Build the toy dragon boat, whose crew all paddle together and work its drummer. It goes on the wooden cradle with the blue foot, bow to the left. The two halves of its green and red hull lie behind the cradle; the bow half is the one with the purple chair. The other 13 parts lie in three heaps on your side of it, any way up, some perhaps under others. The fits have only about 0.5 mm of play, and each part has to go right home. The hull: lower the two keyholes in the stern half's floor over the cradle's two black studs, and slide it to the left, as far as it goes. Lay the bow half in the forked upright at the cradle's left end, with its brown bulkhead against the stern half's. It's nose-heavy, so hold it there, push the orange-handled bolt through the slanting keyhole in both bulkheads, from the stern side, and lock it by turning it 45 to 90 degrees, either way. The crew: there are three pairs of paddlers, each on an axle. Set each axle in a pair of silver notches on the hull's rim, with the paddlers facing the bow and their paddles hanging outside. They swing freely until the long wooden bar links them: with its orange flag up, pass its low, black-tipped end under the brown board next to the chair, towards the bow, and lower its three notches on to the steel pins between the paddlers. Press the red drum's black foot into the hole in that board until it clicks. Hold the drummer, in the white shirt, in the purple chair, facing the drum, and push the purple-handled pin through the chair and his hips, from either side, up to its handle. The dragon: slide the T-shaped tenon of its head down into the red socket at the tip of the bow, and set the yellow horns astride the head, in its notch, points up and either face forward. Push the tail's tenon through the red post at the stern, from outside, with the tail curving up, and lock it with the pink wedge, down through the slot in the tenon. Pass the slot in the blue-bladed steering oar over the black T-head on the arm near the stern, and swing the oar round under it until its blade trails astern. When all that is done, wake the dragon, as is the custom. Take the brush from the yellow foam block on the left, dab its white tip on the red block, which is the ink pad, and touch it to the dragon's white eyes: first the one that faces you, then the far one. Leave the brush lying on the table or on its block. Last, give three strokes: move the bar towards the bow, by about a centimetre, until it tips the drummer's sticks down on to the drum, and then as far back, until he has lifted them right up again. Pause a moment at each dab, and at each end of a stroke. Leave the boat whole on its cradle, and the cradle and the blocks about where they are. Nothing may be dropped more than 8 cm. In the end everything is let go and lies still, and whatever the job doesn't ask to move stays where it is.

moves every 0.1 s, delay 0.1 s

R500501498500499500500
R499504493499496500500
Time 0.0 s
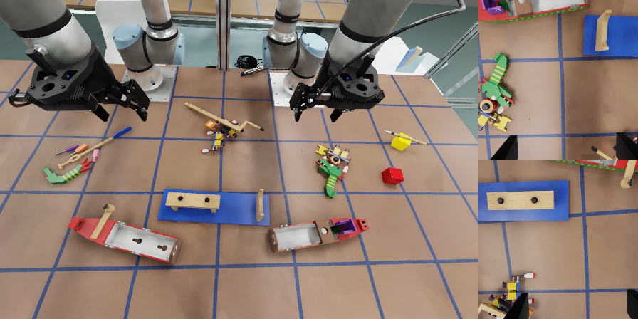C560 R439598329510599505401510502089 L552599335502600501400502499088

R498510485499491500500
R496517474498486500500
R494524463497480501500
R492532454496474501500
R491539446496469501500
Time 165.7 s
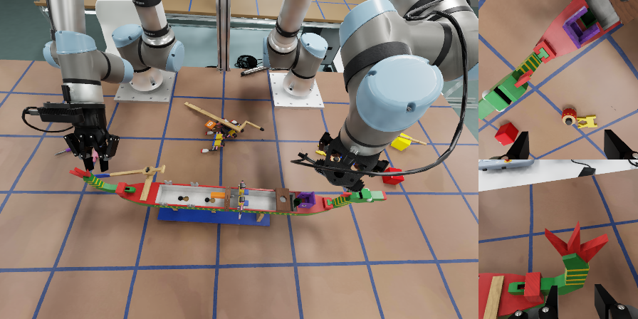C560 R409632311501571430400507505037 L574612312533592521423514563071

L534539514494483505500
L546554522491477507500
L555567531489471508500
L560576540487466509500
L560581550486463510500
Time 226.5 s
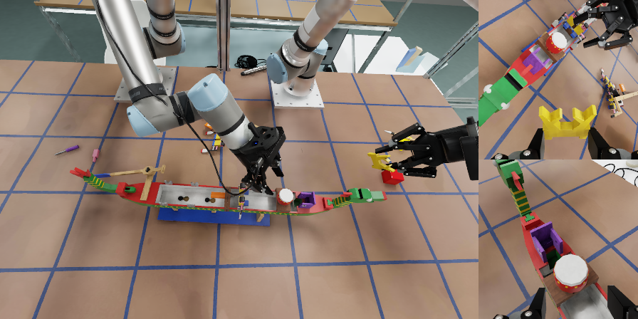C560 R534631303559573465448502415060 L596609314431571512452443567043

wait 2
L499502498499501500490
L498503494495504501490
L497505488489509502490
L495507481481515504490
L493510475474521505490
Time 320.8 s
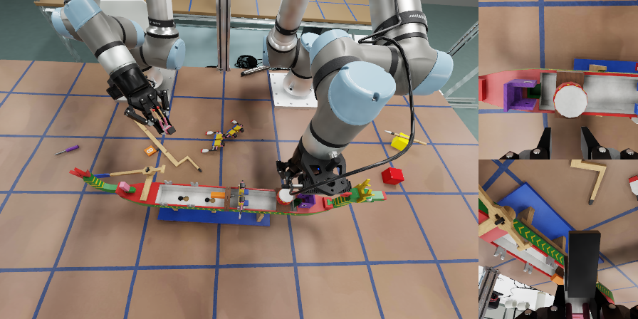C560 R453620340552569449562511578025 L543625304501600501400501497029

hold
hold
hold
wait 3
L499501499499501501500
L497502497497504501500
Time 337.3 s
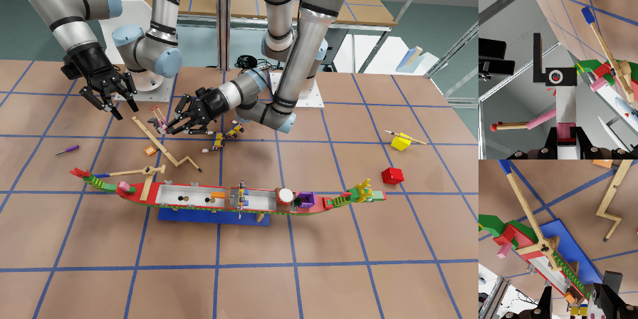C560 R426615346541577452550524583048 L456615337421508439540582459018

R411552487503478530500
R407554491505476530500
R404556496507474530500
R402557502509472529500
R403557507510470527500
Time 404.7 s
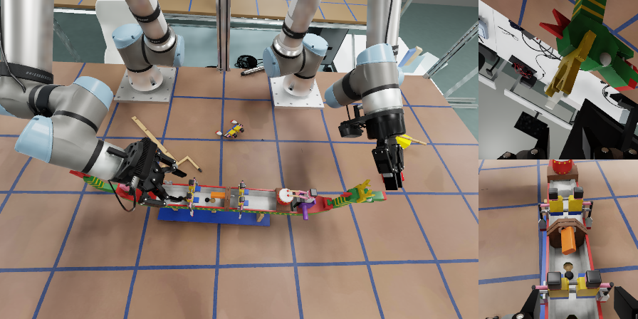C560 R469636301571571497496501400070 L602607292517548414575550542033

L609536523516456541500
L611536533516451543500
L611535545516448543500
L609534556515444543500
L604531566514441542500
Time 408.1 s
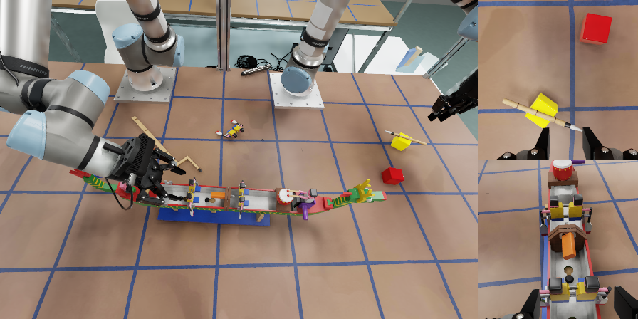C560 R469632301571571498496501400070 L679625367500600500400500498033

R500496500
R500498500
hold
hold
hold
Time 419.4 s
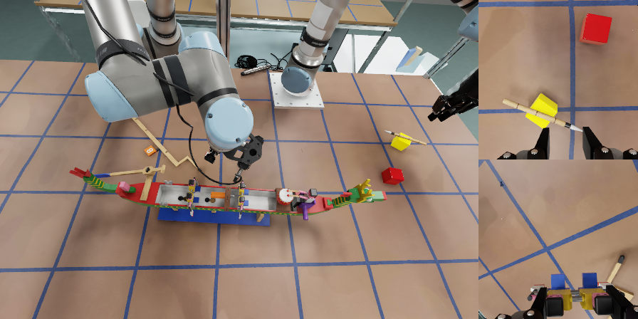C560 R490630337493589545455537419057 L679625367500600500400500498033

R457443451484490479490
R467458465487492485490
R478473478491495491490
R486485487495497495490
R492493493498498498490
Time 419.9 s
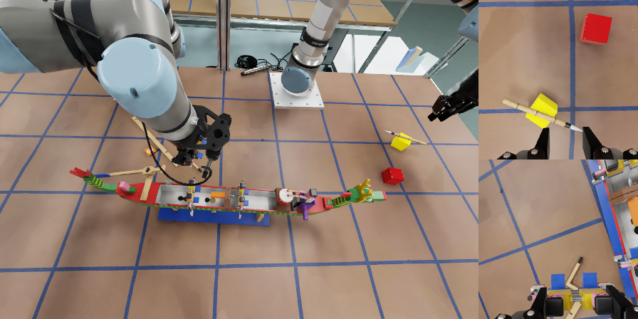C560 R478614323509595531471532410057 L679625367500600500400500498033

R496497497
R498499498
hold
hold
hold
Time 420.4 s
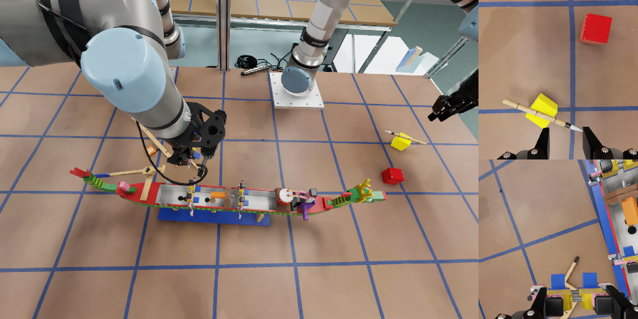C560 R477612322509595530472531409057 L679625367500600500400500498033

hold
hold
hold
R497503497498500499490
R490507489495498496490
R479514477490495492490
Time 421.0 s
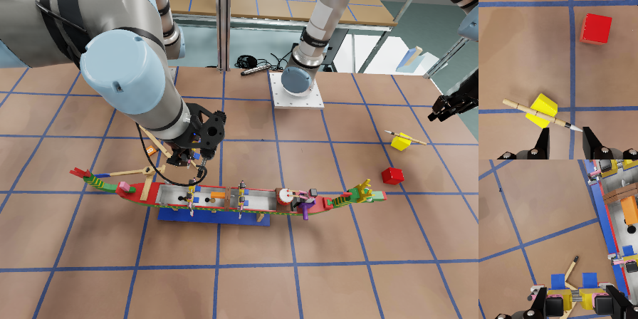C560 R477613321509595530472531409057 L679625367500600500400500498033

R467519465485491488490
R455523456480488486490
R447525453476486486490
R443524455475486488490
R446520461476487490490
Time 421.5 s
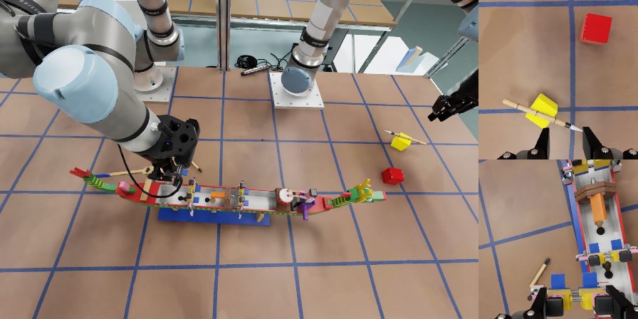C560 R467620311518597516484519403057 L679625367500600500400500498033

R457515471480490493490
R471509482486493495490
R483504490491496497490
R491501495495498499490
R496499498
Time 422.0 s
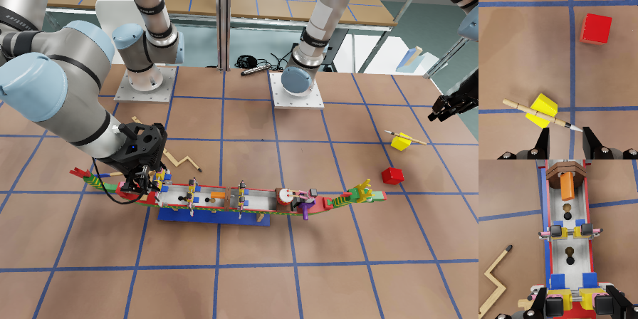C560 R454625302525597500495501400057 L679625367500600500400500498033

R498498499
R499498500
R500498500
hold
hold
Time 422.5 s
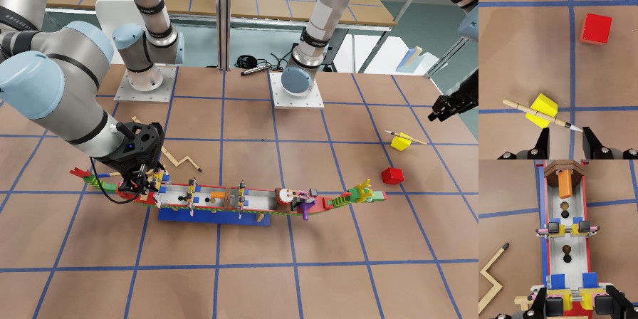C560 R454624302525597499495500400057 L679625367500600500400500498033

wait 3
R500506500
R500511500
R500512500
R500516500
R500517500
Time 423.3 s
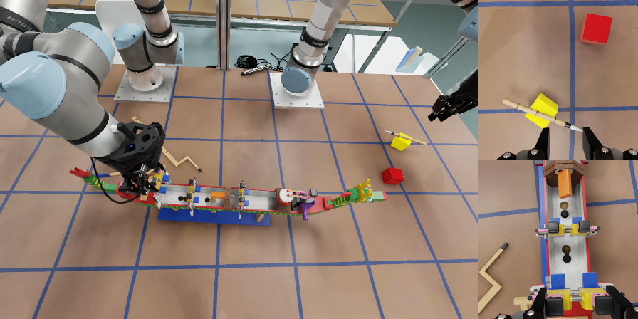C560 R454626302525597498495500400057 L679625367500600500400500498033

R500517500
R500517500
R500517500501500499490
R500516500
R500515500
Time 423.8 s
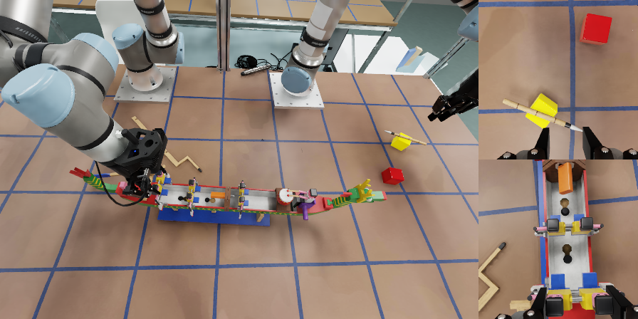C560 R454630302525597499495500400057 L679625367500600500400500498033

R499514500
R499513500
R499512500
R499511500
R499511500
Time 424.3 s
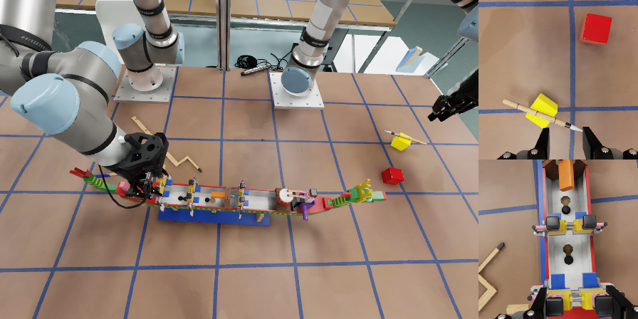C560 R454633302525597499495500400057 L679625367500600500400500498033

R499510500
R499509500
R499508500
R500507500
R500507500
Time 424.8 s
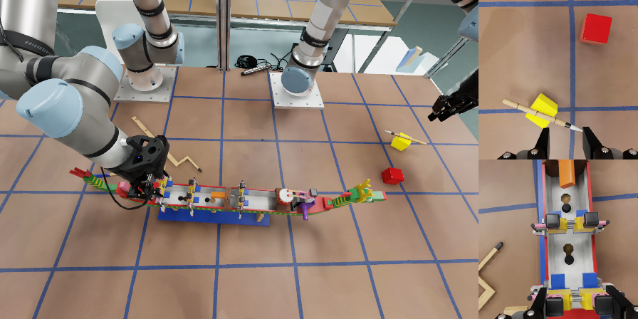C560 R454635302525597499495500400057 L679625367500600500400500498033

R500507500
R500507500
R499507500
R499507500
R499507500
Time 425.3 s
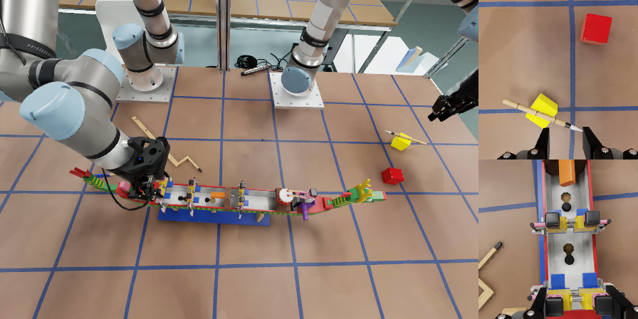C560 R454637302525597499495500400057 L679625367500600500400500498033

R500507500
R500507500
R500506500
R500506500
R499505500
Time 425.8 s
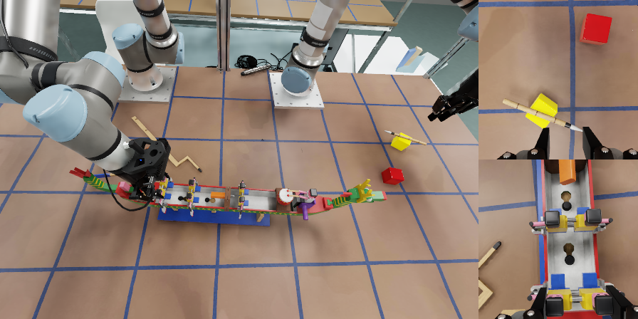C560 R454638302525597499495500400057 L679625367500600500400500498033

R499504500
R499504500
R499503500
R500503500
hold
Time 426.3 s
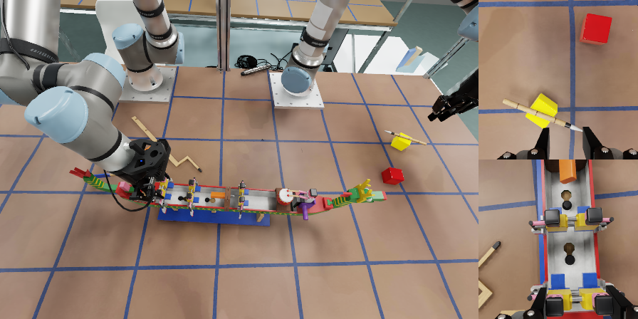C560 R454638302525597499495500400057 L679625367500600500400500498033

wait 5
R500500500
R500501500
R500502500
R500503500
R499504500
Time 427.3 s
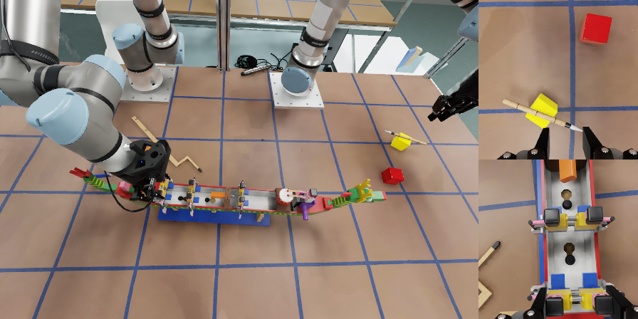C560 R454639302526597499495501400057 L679625367500600500400500498033

R499504499
R499504499
R500504500
R500504500
R500504500
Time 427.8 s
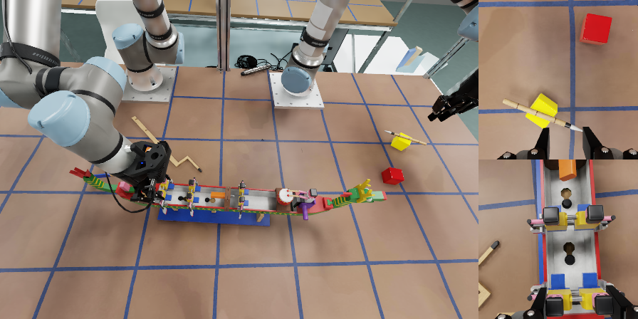C560 R454640302526597499495501400057 L679625367500600500400500498033

R500504500
R500504500
R500504500
R500503500
R500502500
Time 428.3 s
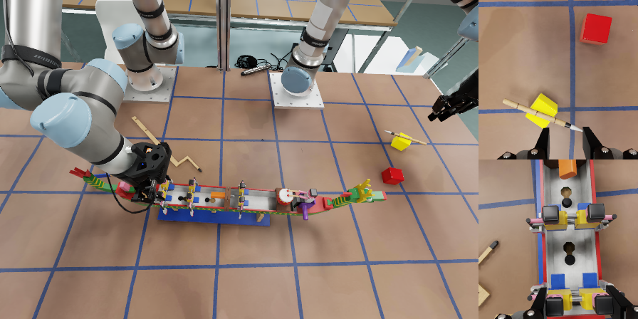C560 R454641302526597499495501400057 L679625367500600500400500498033

hold
hold
hold
R500501500500499500515
R500501500500499500515
R500501500500499500515
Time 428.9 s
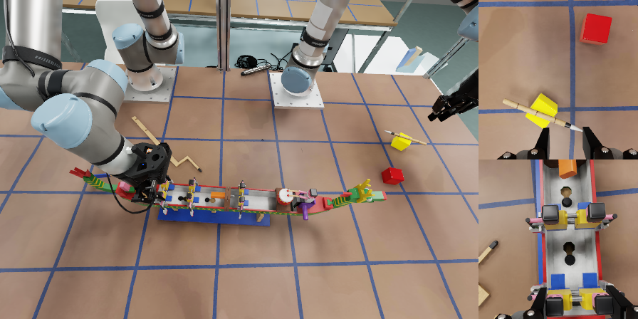C560 R454642302526597499495500400057 L679625367500600500400500498033

R500501500500500500515
R500501500500500500515
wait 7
R499497500
R498494500
R497489500
R495483500
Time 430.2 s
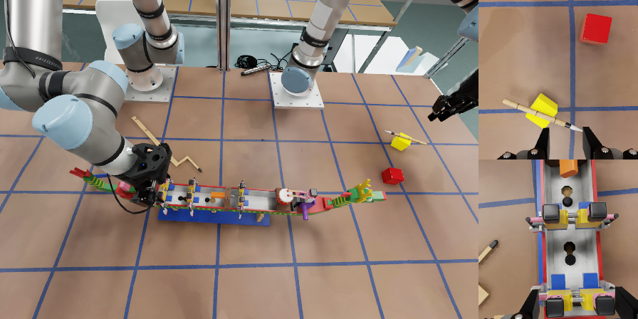C560 R454642302526597499495501400072 L679625367500600500400500498033

R495478500
R494476500
R494475500
R495480500
R496485499
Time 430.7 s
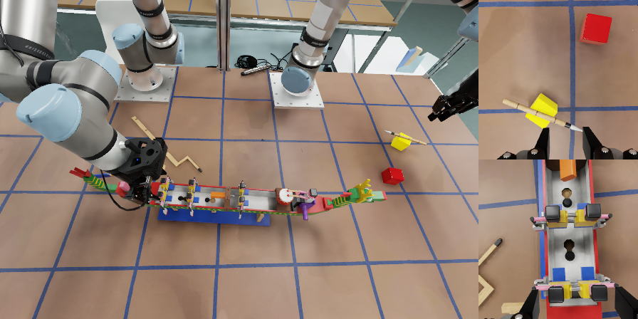C560 R452636302526597500495501400072 L679625367500600500400500498033

R498491499
R499494499
R499496499
R499497500
R499498500
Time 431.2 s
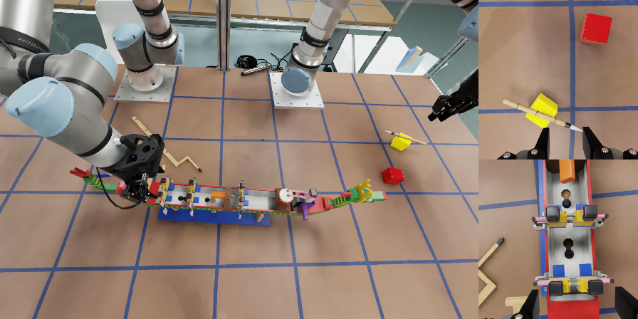C560 R452634302526597499495501400072 L679625367500600500400500498033

hold
hold
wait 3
R497499503500498500500
R489496511500494501500
R477492522500488501500
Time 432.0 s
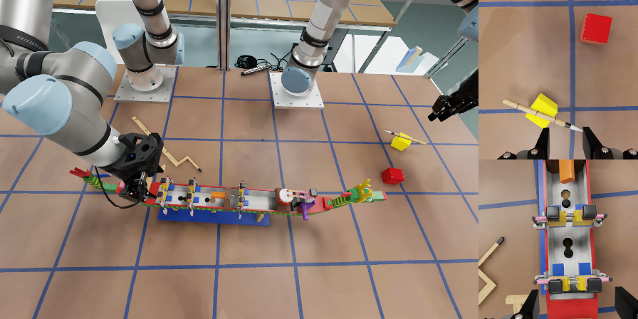C560 R451633302526597499496500400072 L679625367500600500400500498033

R465487536500482502500
R456484547500476503500
R452482556500473503500
R452483558500472503500
R458485555500474502500
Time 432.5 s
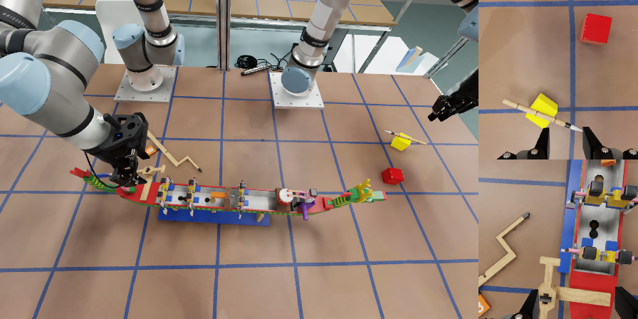C560 R440629315523597504518500402072 L679625367500600500400500498033

R468489544500479501500
R479493530500486501500
R488497519500492500500
R493499510500496500500
R497500505
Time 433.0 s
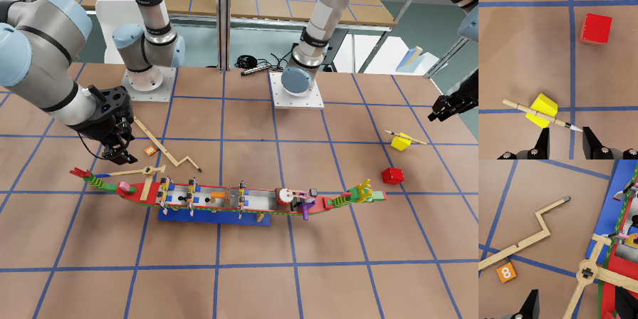C560 R432626325521598508535500406072 L679625367500600500400500498033

R498501503
hold
R497506504501498500500
R491521511501494500500
R483542523501488500500
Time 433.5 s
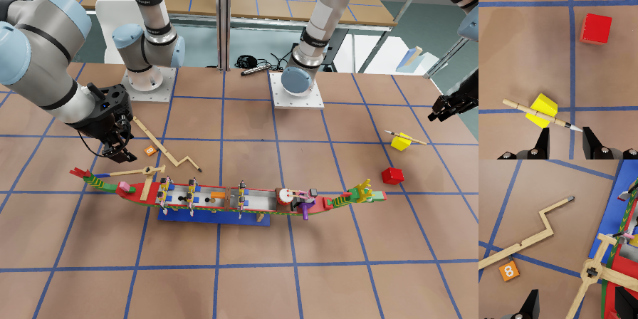C560 R431627326521597508536500407072 L679625367500600500400500498033

R476564538501481500500
R470581553501475499500
R469589566501472498500
R471588572501471498500
R476578570501474497500
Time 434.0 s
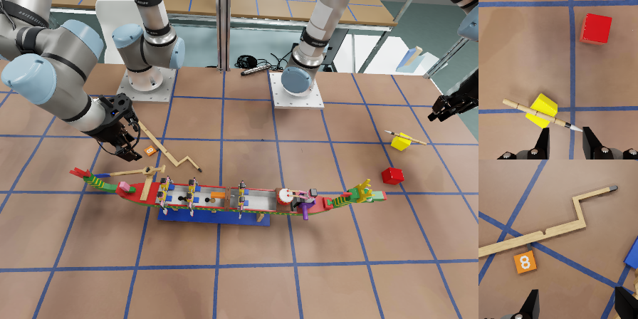C560 R423648340519597514556501417072 L679625367500600500400500498033

R483559558501479498500
R489539540501486498500
R494522524501492499500
R497511512500496499500
R499505505
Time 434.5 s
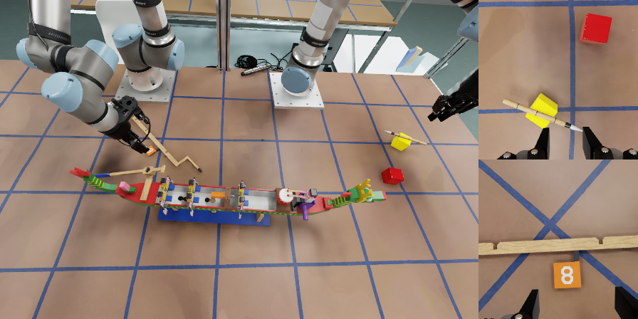C560 R419662354518597519570501428072 L679625367500600500400500498033

R499502501
R500501500
hold
hold
hold
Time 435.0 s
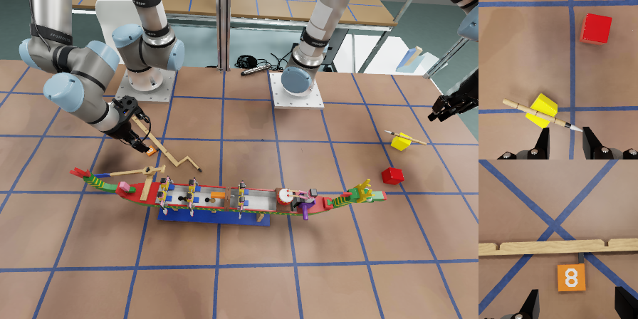C560 R419663355519597518570500429072 L679625367500600500400500498033

R501506501
R502512502
R503517503
R504521505
R505523505
R505524506
R504521505
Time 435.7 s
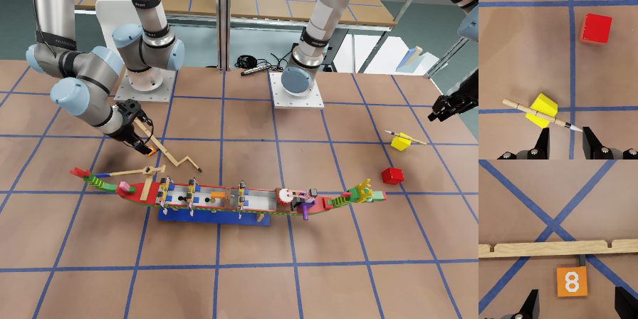C560 R420668356519597518570500429072 L679625367500600500400500498033

R504521505
R504521505
R504519504
R503516504
R503512503
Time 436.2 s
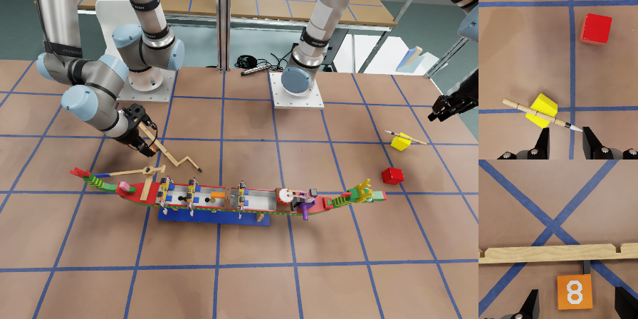C560 R421674357519597518570500429072 L679625367500600500400500498033

R502508503
R501505502
R501503501501500500460
R501502501501500500460
R501502501501500500460
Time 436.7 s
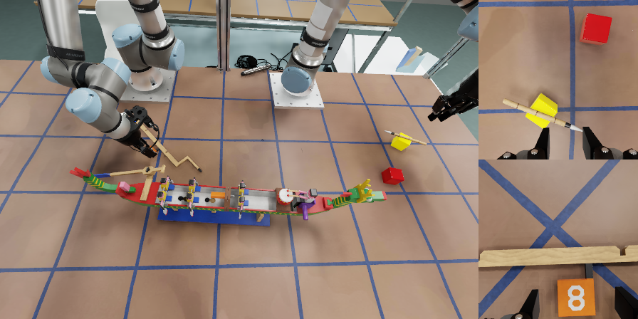C560 R421676357519597518570500429072 L679625367500600500400500498033

hold
R500501500501500500460
R500500500500500500460
R499500500500500500465
R499500500500500500465
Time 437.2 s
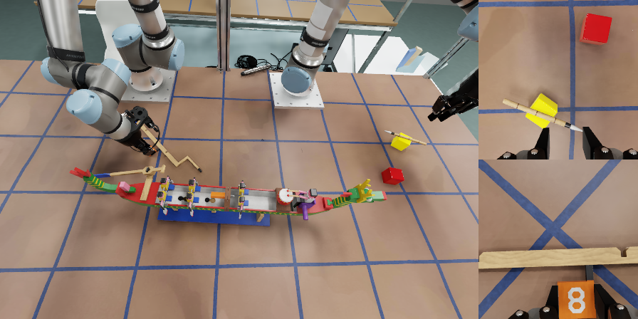C560 R421676357519596519570500429036 L679625367500600500400500498033

R500500500500500500465
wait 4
R500498500
R500496500
R500490500
R499484500
R499479499
R499476499
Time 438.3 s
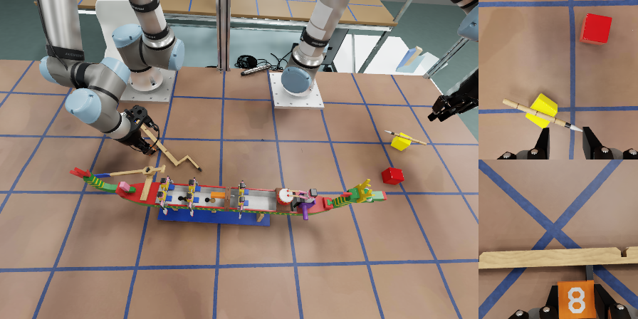C560 R421674358519596519570501429036 L679625367500600500400500498033

R499474499
R499477499
R499477499
R499477499
R499475499
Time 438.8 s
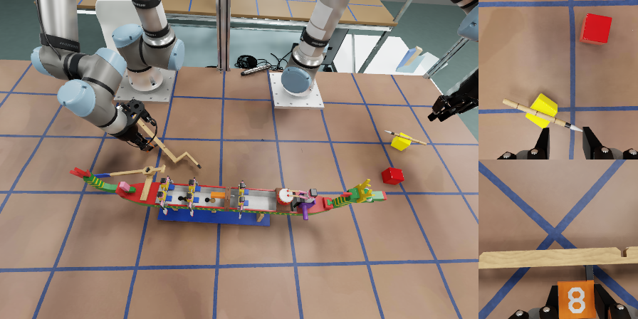C560 R421667358519596519570501429036 L679625367500600500400500498033

R499474499
R500474499
R500477500
R500483500
R500488500
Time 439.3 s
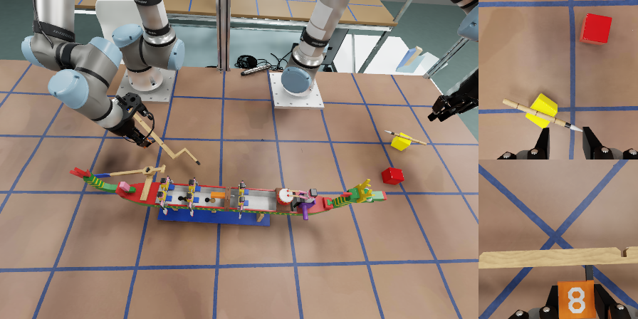C560 R421660358519596519570501429036 L679625367500600500400500498033

R499493500
R499496499
R499497499
R499498499
hold
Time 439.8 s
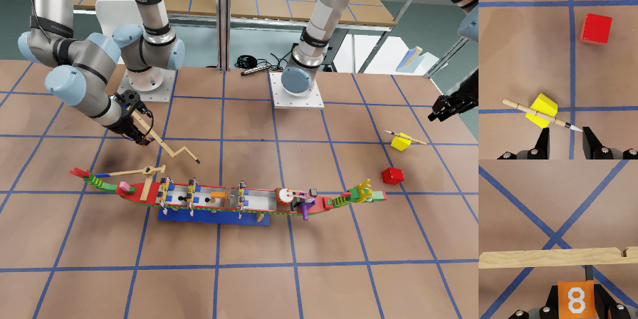C560 R421659358519596519570501429036 L679625367500600500400500498033

hold
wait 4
R501495500
R501489500
R501483501
R501478500
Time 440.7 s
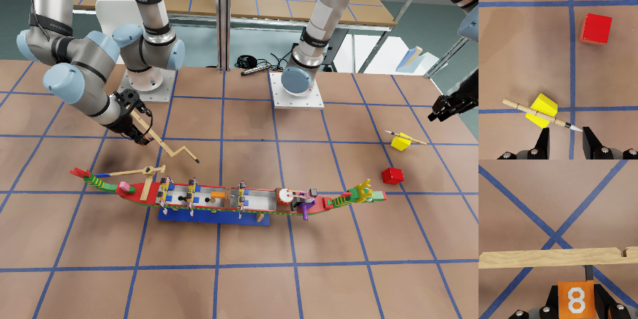C560 R421657357519596519570500429036 L679625367500600500400500498033

R501476501
R501475500
R501475501
R501479500
R501485500
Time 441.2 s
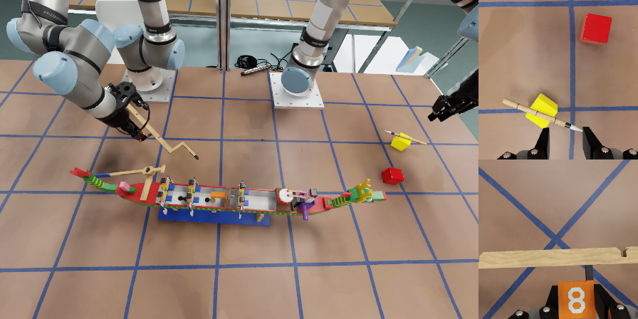C560 R421651357519596519570500429036 L679625367500600500400500498033

R501491500
R501495500
R501497500
hold
hold
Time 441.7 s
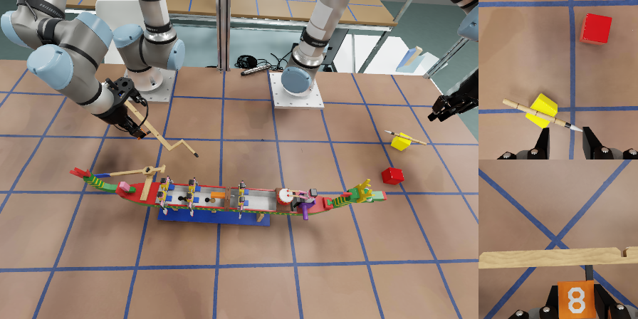C560 R421648357519596519570500429036 L679625367500600500400500498033

hold
R499495491498497502490
R499477467490491506490
R501448433480481513490
R509411398468472520490
R510420410472476517490
